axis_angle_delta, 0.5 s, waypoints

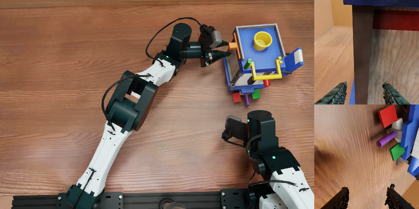R 232 -275 82, 62 -29 -73, 74 -9 67, 35. L 486 -202 105, 6 -99 -9, -100 -7 3, 33. Camera 18 46 899, 33 -1 -95, -3 -100 0

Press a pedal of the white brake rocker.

right position: 1.4 0.8 2.3; rotation: 0.26 -0.86 0.44 5.4; gripper: 3.5
left position: -0.8 4.5 2.1; rotation: -0.45 -0.85 -0.28 1.1; gripper: 3.4
